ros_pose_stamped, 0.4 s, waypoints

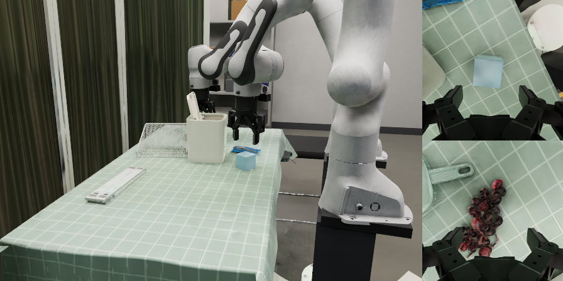R 602 -314 86, -6 -6 -100, -88 47 2, 85. L 333 3 108, 0 0 -100, -91 41 0, 75. Camera 59 1199 446, 31 -91 -27, -95 -32 0
right_pose: {position: {x: 0.6020, y: -0.3137, z: 0.0855}, orientation: {x: 0.514, y: -0.857, z: 0.011, w: 0.039}}
right_gripper: {position: 0.0849}
left_pose: {position: {x: 0.3325, y: 0.0031, z: 0.1084}, orientation: {x: 0.545, y: -0.839, z: -0.001, w: 0.001}}
left_gripper: {position: 0.0751}

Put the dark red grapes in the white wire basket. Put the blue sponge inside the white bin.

right_pose: {position: {x: 0.6130, y: -0.3182, z: 0.0649}, orientation: {x: 0.502, y: -0.863, z: 0.023, w: 0.043}}
left_pose: {position: {x: 0.3342, y: -0.0076, z: 0.0885}, orientation: {x: 0.540, y: -0.842, z: 0.002, w: 0.002}}
